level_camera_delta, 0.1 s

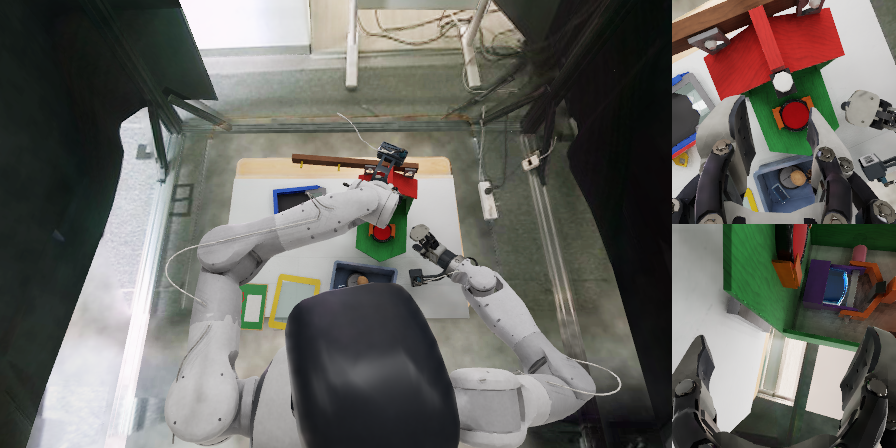R 234 1144 438, -68 26 68, -19 -97 18, 99. L 128 923 489, 26 79 56, 90 0 -43, 42. Camera 1239, -1 92 39, 100 1 0

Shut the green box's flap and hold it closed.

R500500500500500500501 L500500500500500500501
